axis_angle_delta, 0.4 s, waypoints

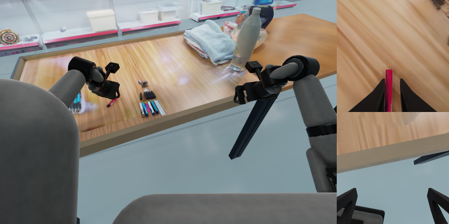R 553 -246 74, 50 9 -86, 18 -98 1, 89. L 633 291 25, 49 -20 -85, -36 -93 1, 18. Base. Camera 64 61 504, 70 0 -72, 0 -100 0

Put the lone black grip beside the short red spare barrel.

right position: 0.0 0.0 0.0
left position: 0.8 -1.9 2.0; rotation: 0.20 -0.14 0.97 8.9; gripper: 1.9
base: 0.0 0.0 0.0
